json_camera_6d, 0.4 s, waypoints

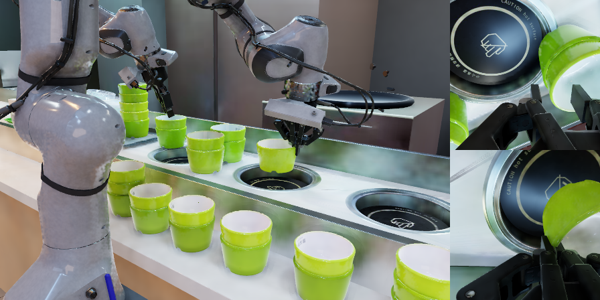R 189 -1 999, 2 80 60, -89 -26 38, 5. L -191 -129 1260, 23 81 53, -40 -42 81, 40. Camera 345, 0 -96 -27
{"right": {"position": [0.189, -0.001, 0.999], "rotation": [-0.459, 0.541, -0.705, -0.888, -0.261, 0.377], "gripper": 0.005}, "left": {"position": [-0.191, -0.129, 1.260], "rotation": [-0.884, 0.406, -0.230, -0.404, -0.419, 0.814], "gripper": 0.040}}

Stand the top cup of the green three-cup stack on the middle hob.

{"right": {"position": [0.186, 0.030, 1.007], "rotation": [-0.448, 0.539, -0.713, -0.894, -0.257, 0.368], "gripper": 0.000}, "left": {"position": [-0.183, -0.094, 1.284], "rotation": [-0.882, 0.411, -0.228, -0.405, -0.415, 0.815], "gripper": 0.040}}
